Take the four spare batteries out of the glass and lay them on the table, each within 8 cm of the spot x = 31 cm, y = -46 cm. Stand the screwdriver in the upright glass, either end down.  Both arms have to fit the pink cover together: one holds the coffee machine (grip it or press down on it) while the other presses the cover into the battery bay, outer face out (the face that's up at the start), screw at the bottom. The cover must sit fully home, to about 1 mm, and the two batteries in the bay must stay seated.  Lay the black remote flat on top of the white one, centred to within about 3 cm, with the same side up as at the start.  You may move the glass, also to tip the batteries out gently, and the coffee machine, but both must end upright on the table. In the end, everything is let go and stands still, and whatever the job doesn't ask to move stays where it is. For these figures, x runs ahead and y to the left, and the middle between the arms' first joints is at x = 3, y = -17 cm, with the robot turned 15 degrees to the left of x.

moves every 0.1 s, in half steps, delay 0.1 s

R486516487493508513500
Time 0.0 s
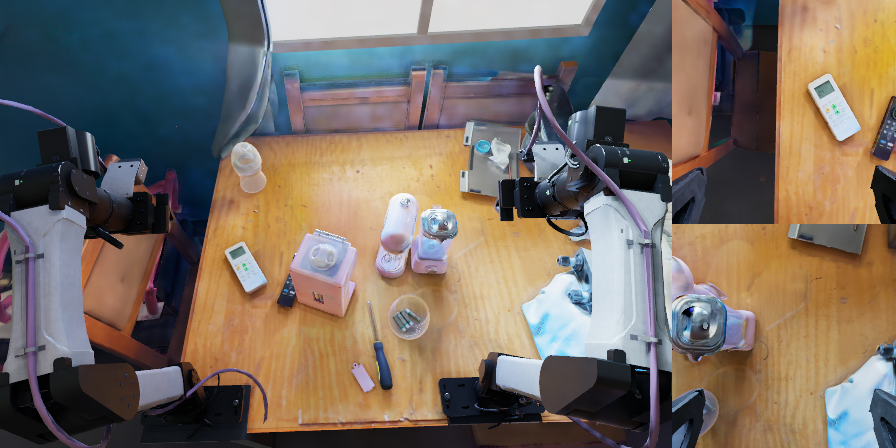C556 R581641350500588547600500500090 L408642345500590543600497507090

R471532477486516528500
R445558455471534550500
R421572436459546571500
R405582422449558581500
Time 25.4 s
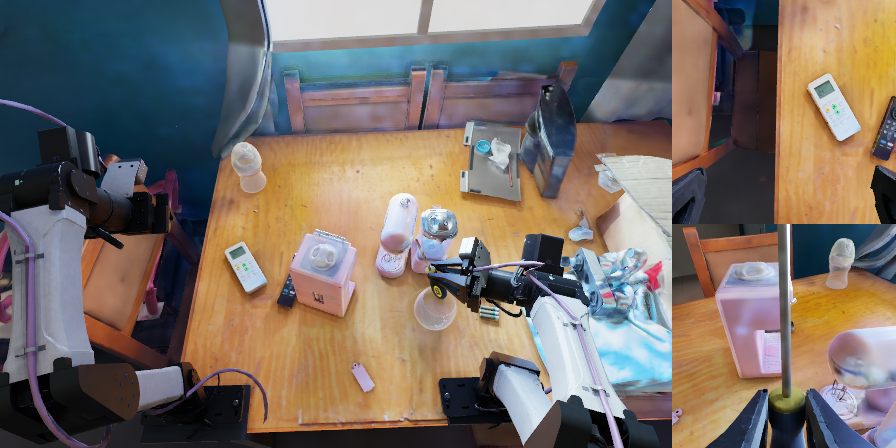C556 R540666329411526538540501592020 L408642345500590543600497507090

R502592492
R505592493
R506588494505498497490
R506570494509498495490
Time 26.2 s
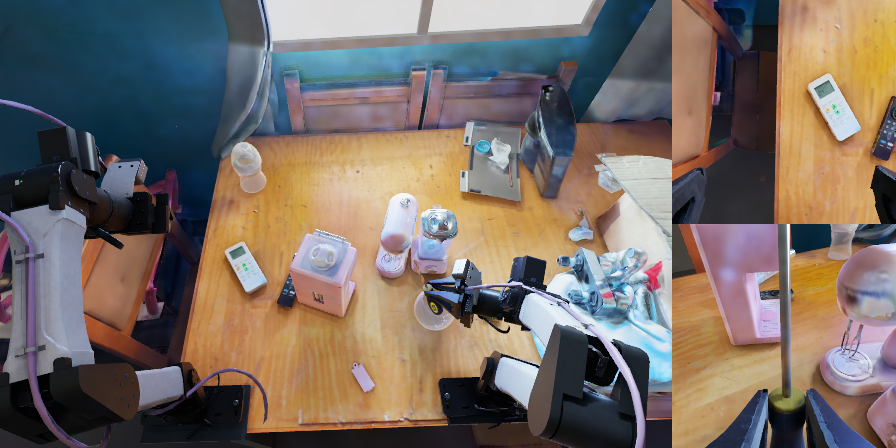C556 R542686329412528538541504591020 L408642345500590543600497507090

R496520489
R495512487504498500525
R494510485500498500525
R493512483498498501517
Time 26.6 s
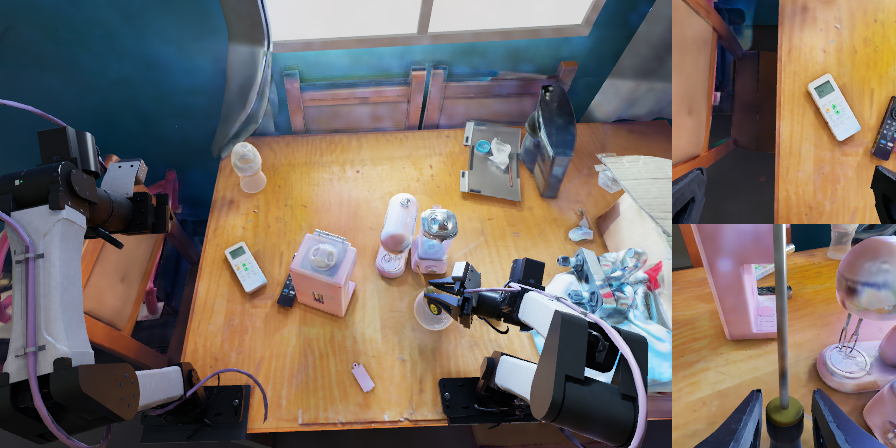C556 R542688329412527539540501592035 L408642345500590543600497507090

R493514483
R494512485
R495508491
R498504496
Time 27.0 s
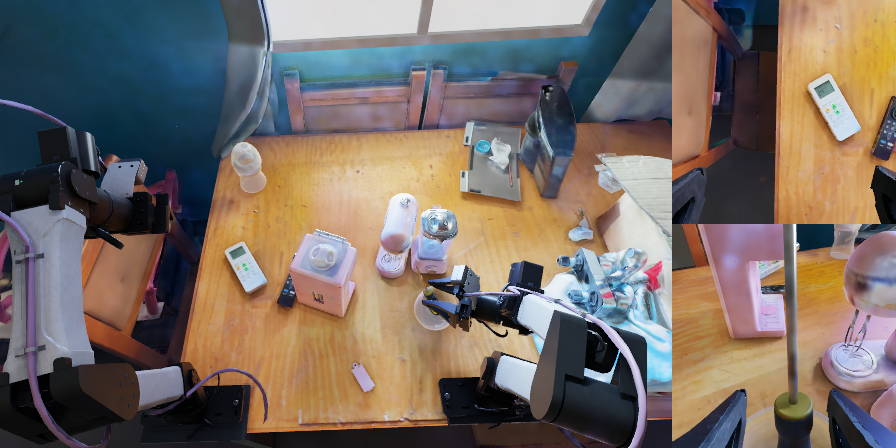C556 R542689328411527538540501592043 L408642345500590543600497507090

hold
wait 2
R513488495 L522510486493514504500
R526476488498500496500 L545520471489526508500
R533452486489500481500 L586540444476552515492
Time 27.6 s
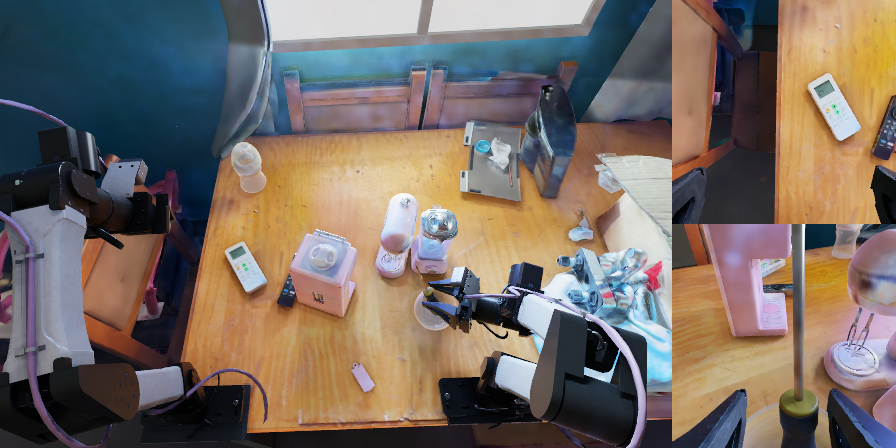C556 R542689327411527538539501592043 L408642345500590543600497506090

R529434477483496464500 L612554418470570521492
R528426464474498441500 L624562402467586527489
R535430456469506426500 L623568396468594529493
R531430449460510419494 L617572397472600532490
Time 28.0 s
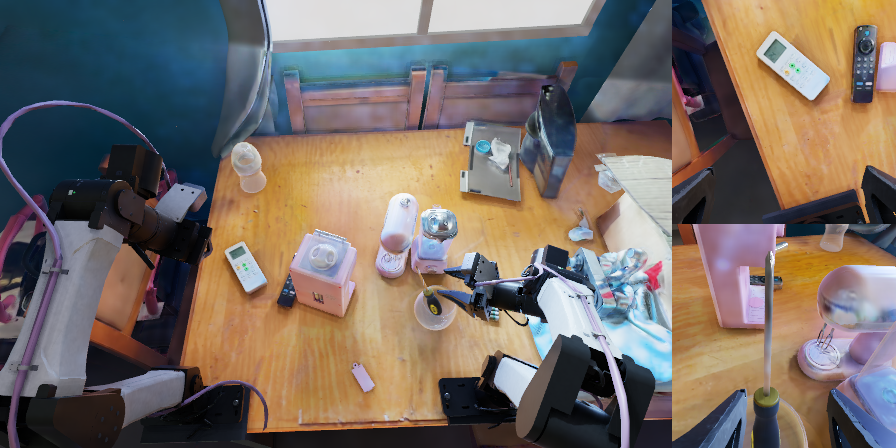C556 R548678329417539540540490591043 L427649336507595531596502471079

R529430445453516419494 L612572400476604531493
R504434466447514433492 L605572401481606531490
R488440491447514445495 L602570403486606528493
R448462526445512457494 L601574406488606525489
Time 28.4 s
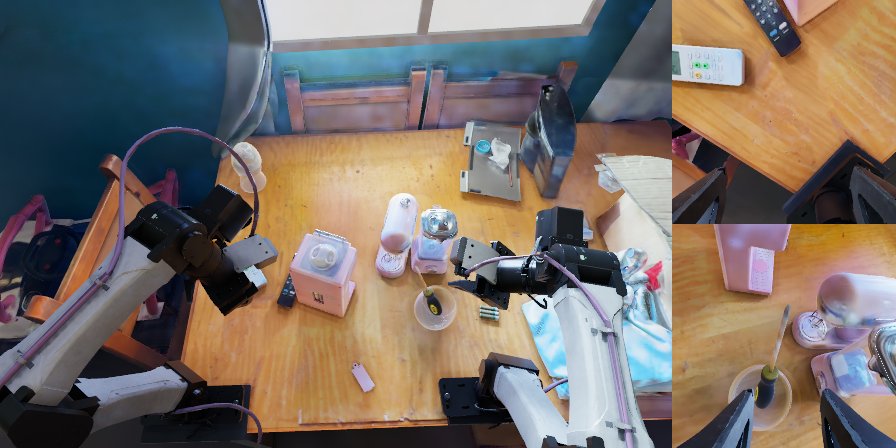C556 R549661325438570537532479593036 L449661319507599513562506421067

R423476558448514463500 L606578410489608522493
R393492575458518469495 L608580411494608517490
R379498583471522472500 L611582412494608515493
R368506579486524478500 L613588415496606509489
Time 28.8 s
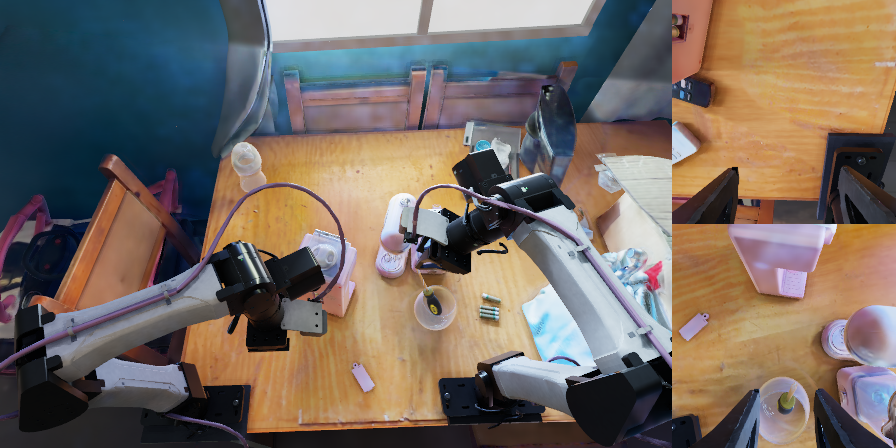C556 R533656330451586509521501598029 L467673303499600503505503400054

R358506582498526483500 L617592422494604506493
R364510581505528488500 L624600443495598503495
R372508582511530492500 L631604460495596498500
R403504572513530495500 L629594491493584492500
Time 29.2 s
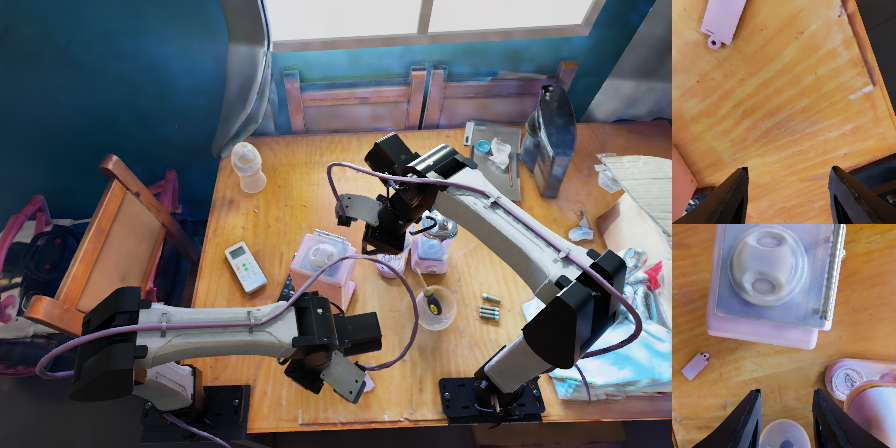C556 R508659339460592502523508597027 L485689289493600502451498413043

R425498562514526497500 L625582511493574488500
R460494547512522498500 L599560519495556487500
R481490536511516499500 L576546518496544489500
R494490526511512499500 L542524511496528493500
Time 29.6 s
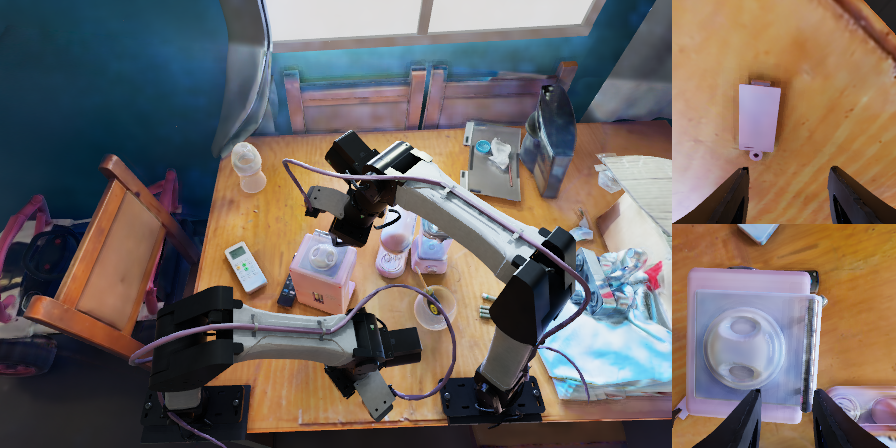C556 R495661345463593507531505595027 L504705289495600502421497438042

R496490525511510499500 L523510505495518496500
R495492523509508500500 L511502499496510500500
R494490522509508500500 L504500498496506502500
R493492520507506501500
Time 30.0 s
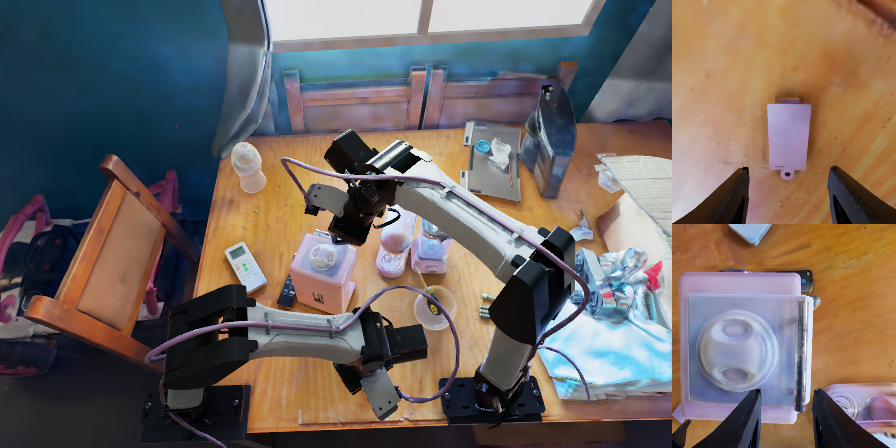C556 R495661346464593509534504594027 L508707291499600502416500446042

R493498513504504500500 L498504496
R497502506 L496502497
L495502498
L495500498
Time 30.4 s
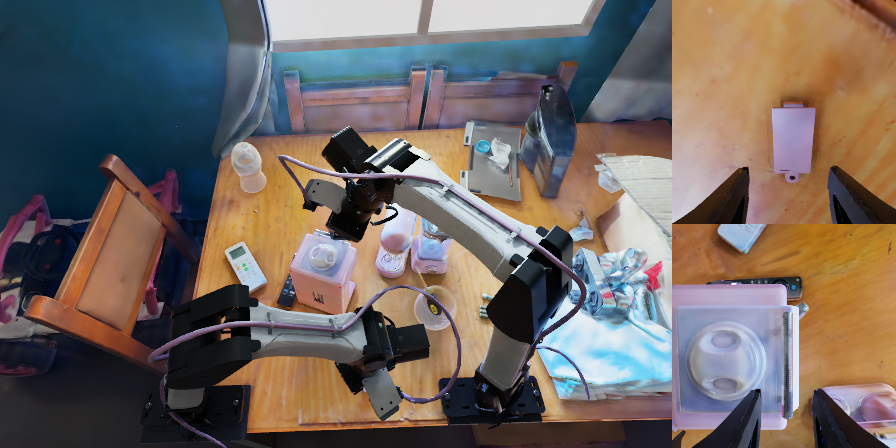C556 R494660349464592513536501593027 L509707291499600501415500447042

L495500498
L496500500
hold
hold
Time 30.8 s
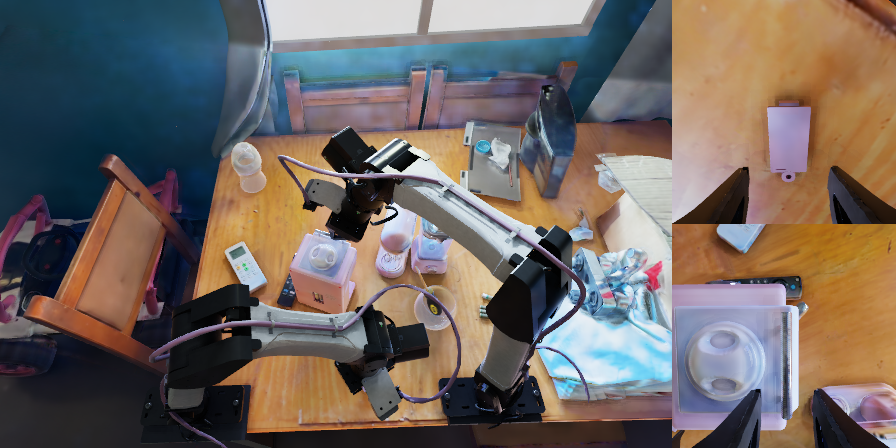C556 R494660349464592513536501593027 L508707291498600500415498447042

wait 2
R495506503
R489510506500498500500
R486522508
R483530507
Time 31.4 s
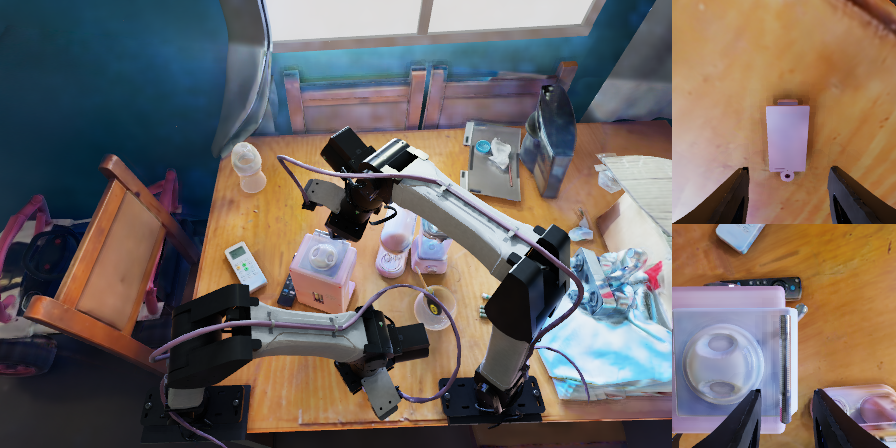C556 R493661349464592513536501593027 L508707291498600500415498447042

R484534504
R488540502
R491542500
R492540502
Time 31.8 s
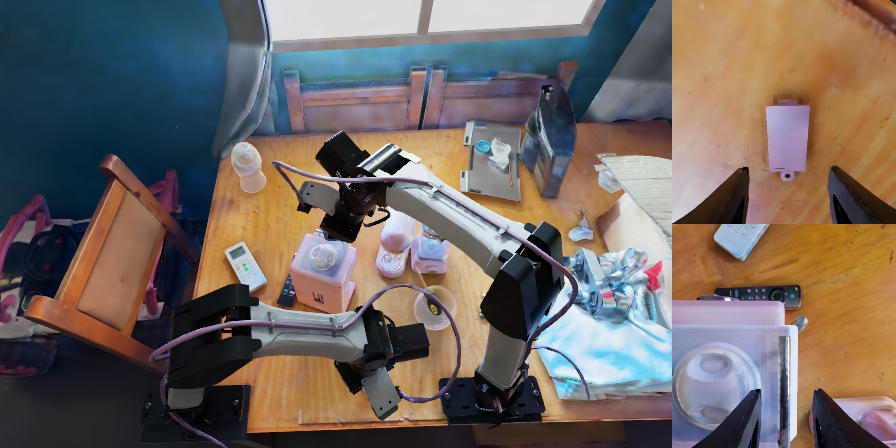C556 R491664350463592513535501594027 L508707291498600500415498447042

R496530500
R499524498
R503518496
R504518495
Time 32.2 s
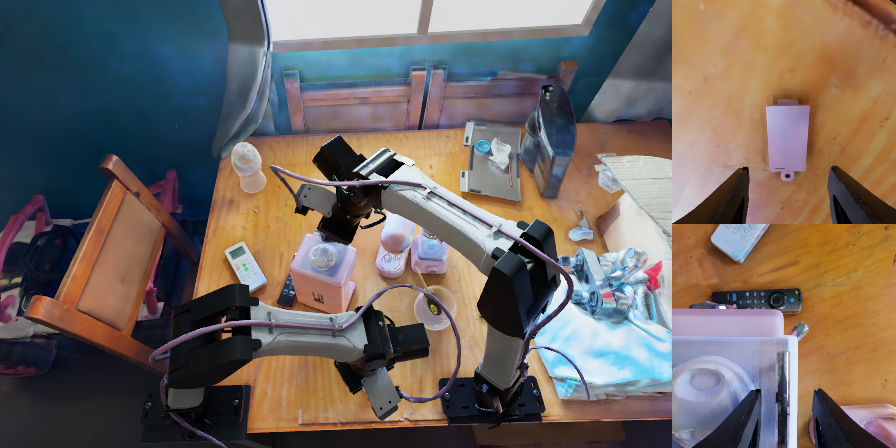C556 R489666351462592514535500594027 L508707291498600500415498447042

R506518494
R506518494
R506516494498500496473
R505510497499500498473
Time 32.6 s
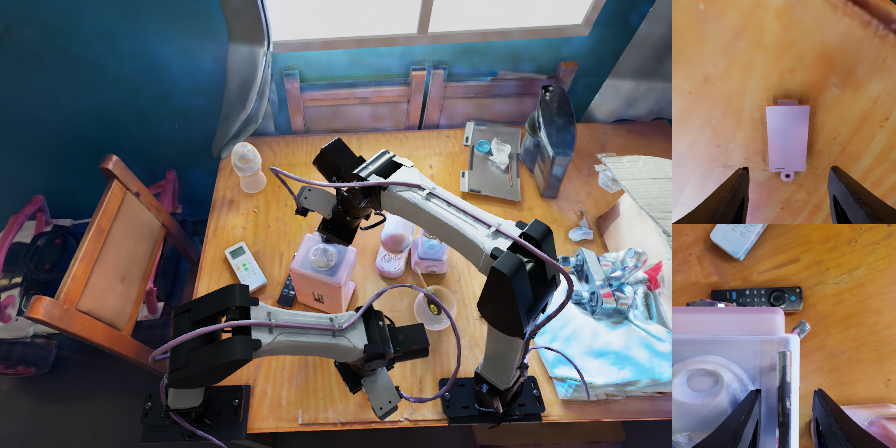C556 R489668351463592513535501594019 L508707291498600500415498447042

R502504499500500500491
R502504499500500500494
R504504498499500498494
R502504499500500500494
R503504501
R502504499
R502504499
R502504499
R503504501
R503504501
R503504501
R503504501
R505490497
R506478494
R520472478
R532468459496500500494
R553470464482500505493
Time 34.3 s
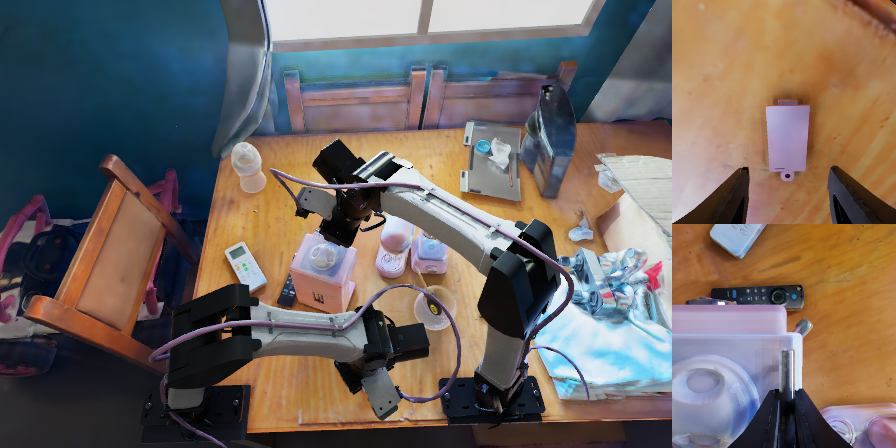C556 R490668350463592513535501594008 L508707291498600500415498447042

R569468471467500511494
R567472493455498518493
R564474508449496523494
R538478507453492523494
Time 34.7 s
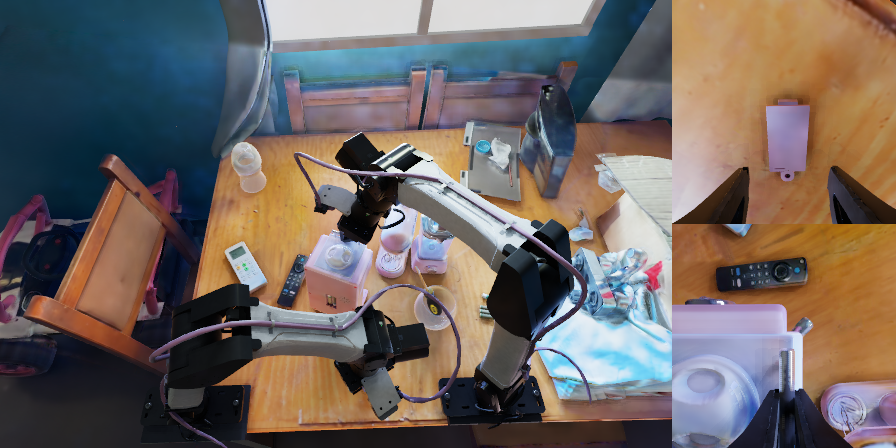C556 R498668350463593505539511592008 L508707291498600500415498447042

R513482499460488527494
R501484490467488523494
R499486485472490520494
R495488478476492518494
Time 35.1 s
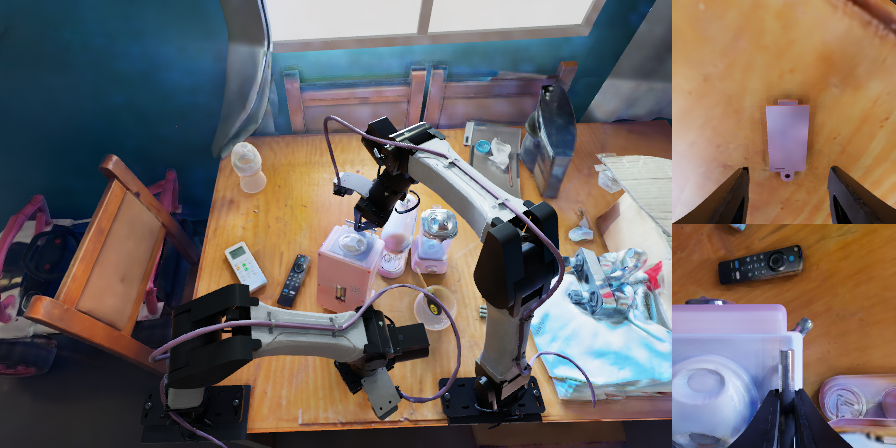C556 R505670357456589489538529588008 L508707291498600500415498447042

R492488473481492515494
R490490469482494512494
R490492469483494511494
R490496469483496511494
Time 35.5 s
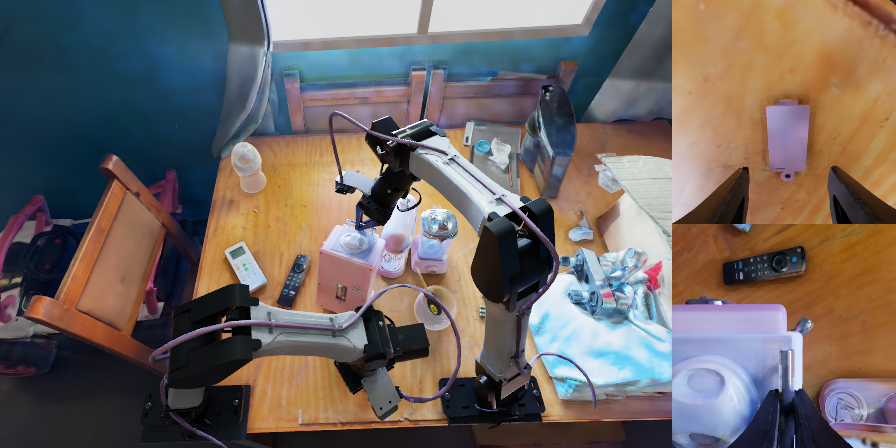C556 R506670358454588487536532587008 L508707291498600500415498447042

R491500471483496511494
R491504471484496509494
R492510473484496509494
R494514472484496509494
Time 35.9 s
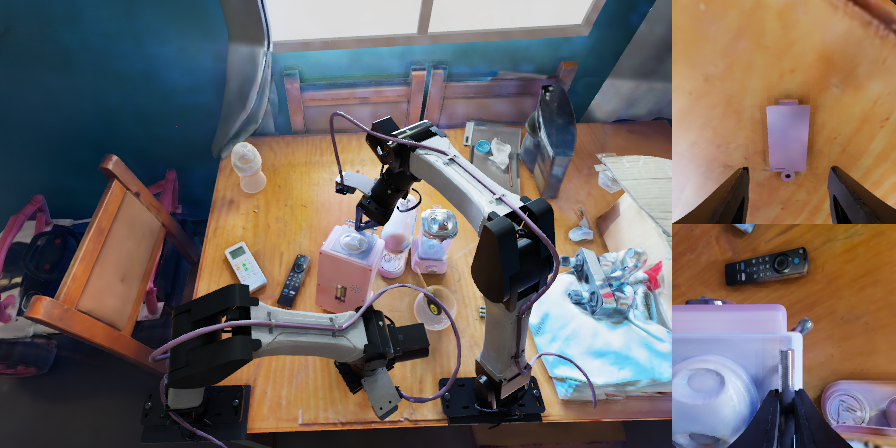C556 R505670357453587486536533587008 L508707291498600500415498447042

R492518473484496509493
R492518473483496507493
R494518472484496504493
R494518472484494504493
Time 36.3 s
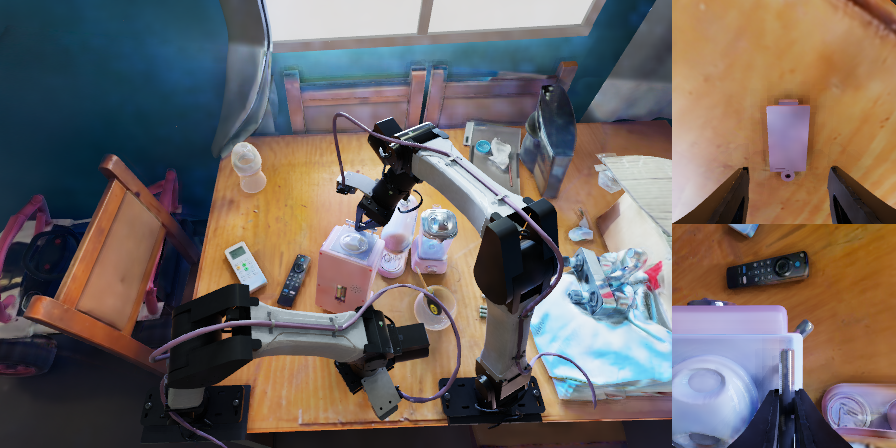C556 R505670357451586487535533587008 L508707291498600500415498447042

R494518472483494502493
R494518472483494502493
R494518472483494502493
R494518472483494502493
R494518472483494502493
R494518472483494502493 L503512494
R494518472483494502494 L507524487
R494518472483494502493 L505530488
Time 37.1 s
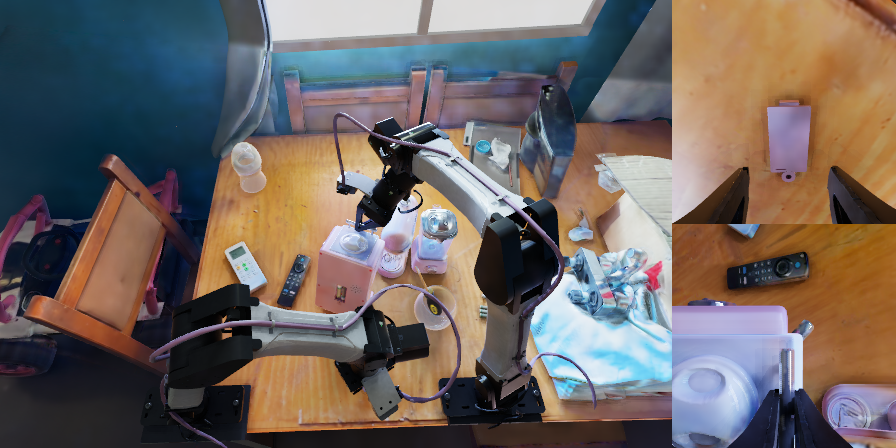C556 R505670357451586487535533587008 L508708291498600500415498447042

R494518472483494502493 L501532490
R494518472483494502494 L500526491
R494518472483494502494 L500522491
R494518472483494502494 L500516491
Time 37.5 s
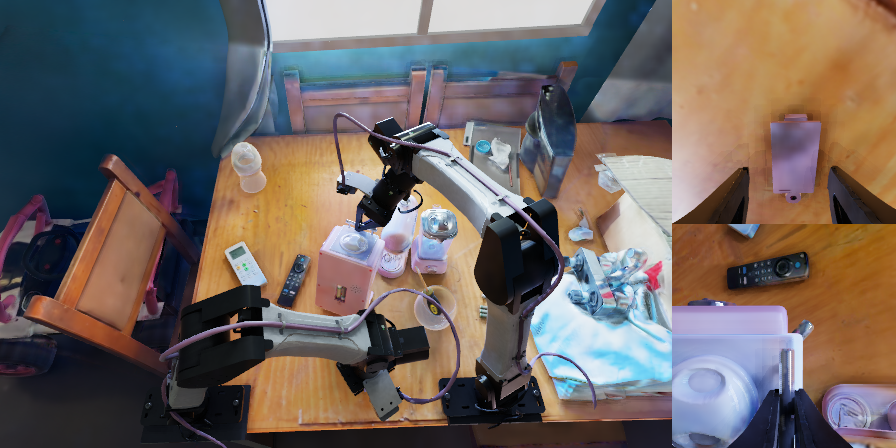C556 R505670357451586487535533587008 L509712291498600500415498447042

R494518472483494502493 L497512490
R494518472483494502493 L495508491
R494518472483494502494 L494506489
R494518472483494502494 L494506489
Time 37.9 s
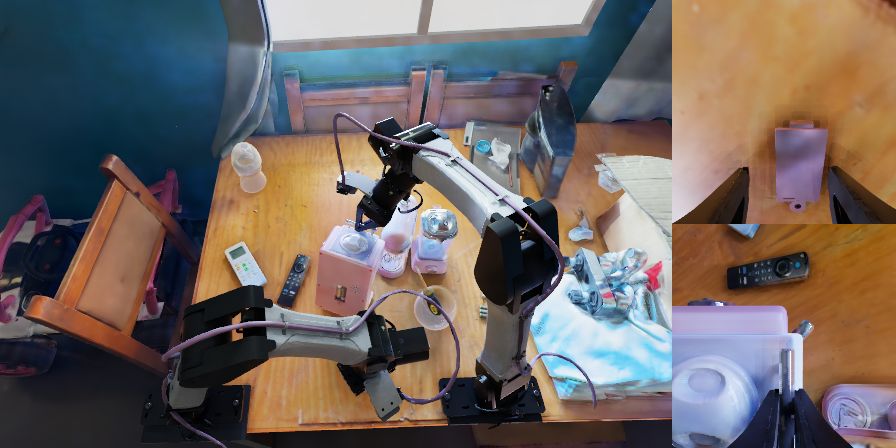C556 R505670357451586487535533587008 L509713291499600501415499447042

R494518472483494502493 L494506489
R494518472483494502494 L493504492
R494518472483494502494 L495502496
R494518472483494502493
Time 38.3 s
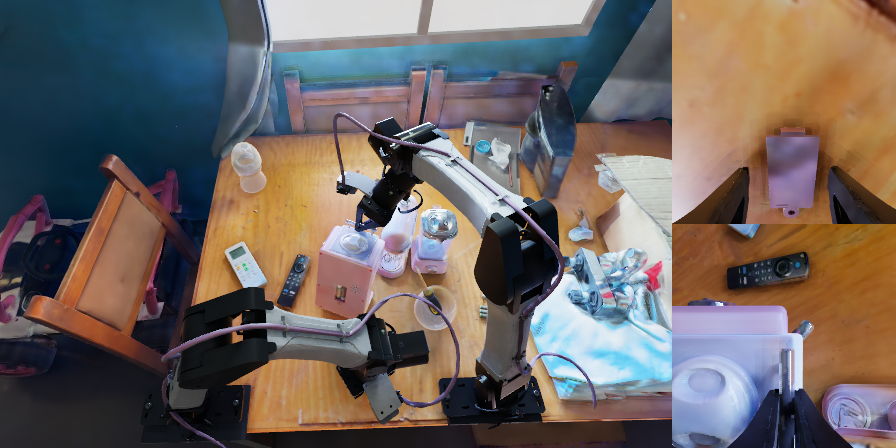C556 R505670357451586487535533587008 L509713290498600500415498447042

R494518472483494502494
R494518472483494502494
R494518472483494502494 L500500500
R494518472483494502494 L500502500
R494518472483494502494
R494518472483494502494
R494518472483494502494 L500502500500500500480
R494518472483494502494 L500502500500500500480
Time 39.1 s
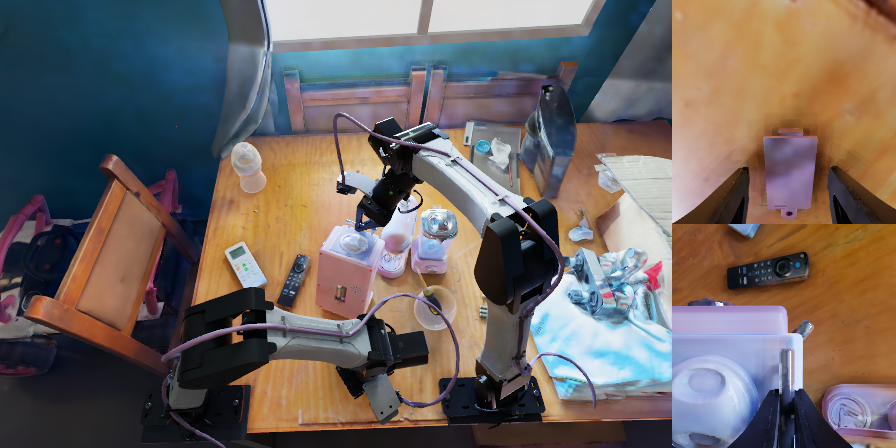C556 R505670357451586487535533587008 L508714290498600500415498447038

R494518472483494502494 L500502500500500500489
R494518472483494502494
R494518472483494502494
R494518472483494502494
R494518472483494502494
R494518472483494502494
R494518472483494502493
R494518472483494502494
R494518472483494502494
R494518472483494502494
R494518472483494502494
R494518472483494502494
R494518472483494502494 L498482501
R494518472483494502494 L498464501500498500500
R494518472483494502494 L497454506506486490500
R494518472483494502494 L493444513513474482500
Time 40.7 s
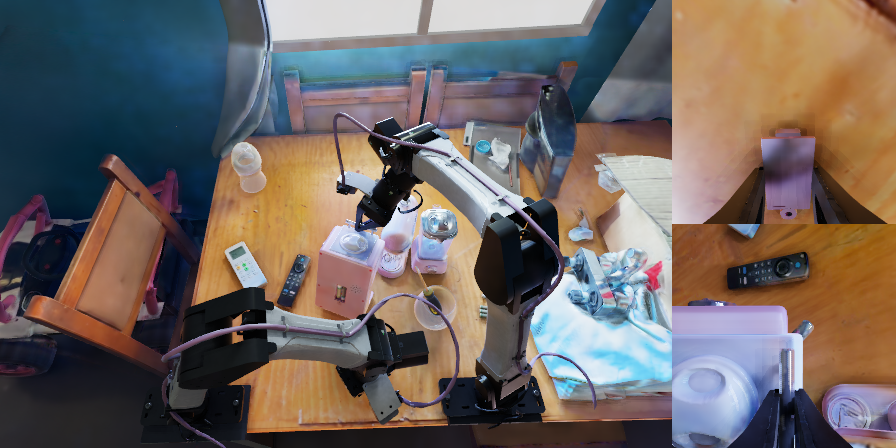C556 R505670357451586487535533587008 L508714290497600500416498446025

R494518472483494502494 L489436526526448461500
R494518472483494502494 L496432539536428441500
R494518472483494502494 L502432549538412424500
R494518472483494502494 L513432557537404414500
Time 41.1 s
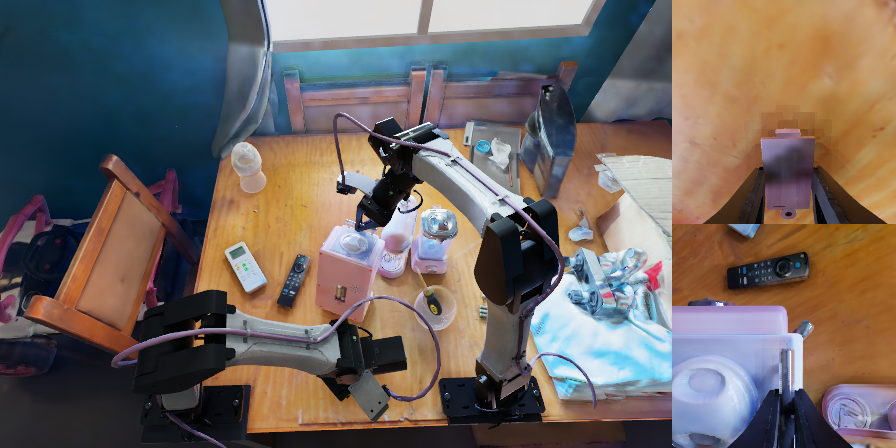C556 R505670357451586487535533587008 L501709291508599512430514430025

R494518472483494502494 L521430564533400402500
R494518472483494502494 L525424566530398397500
R494518472483494502494 L524418569526400390500
R494518472483494502494 L522410570522400385500
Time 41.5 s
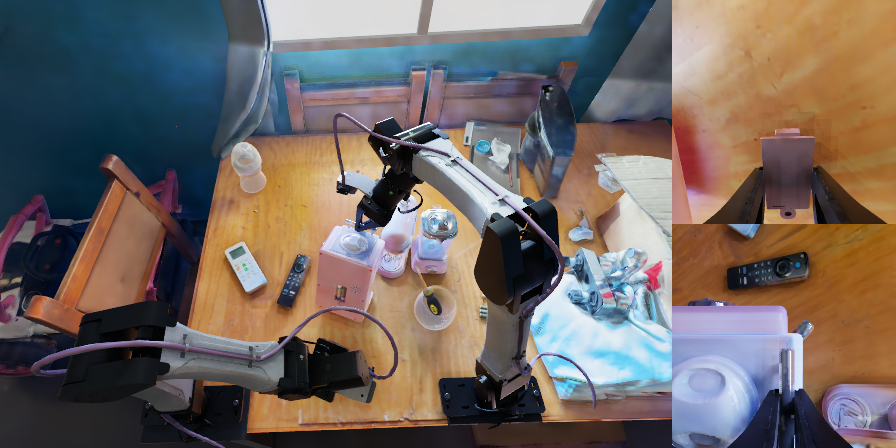C556 R505670357451586487535533587008 L496707297530588537476545414025

R494518472483494502494 L514404572518402378500
R494518472483494502494 L510400572516404375500
R494518472483494502494 L503396572514406371500
R494518472483494502494 L497394570513406370500
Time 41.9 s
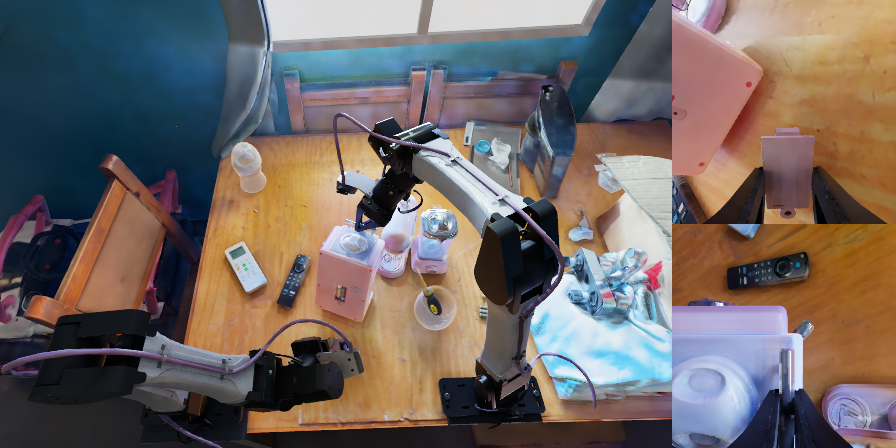C556 R505670357451586487535533587008 L492702305543566562535551421025

R494518472483494502494 L494394565512414372500
R494518472483494502494 L489402559511420380500
R494518472483494502494 L491424555511436403500
R494518472483494502494 L497438552508452423500
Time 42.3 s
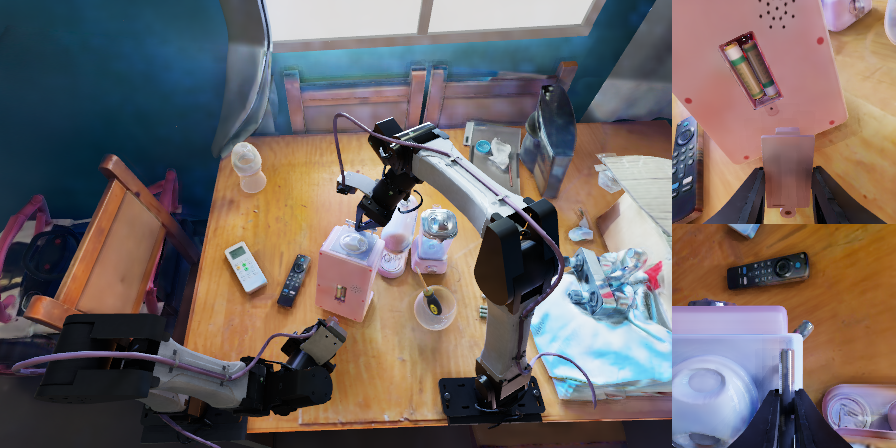C556 R505670357451586487535533587008 L490695313542540581580526446025

R494518472483494502494 L507452553508468443500
R494518472483494502493 L510462556506476458500
R494518472483494502493 L511466542506484469500
R494518472483494502494 L513464523505490477500
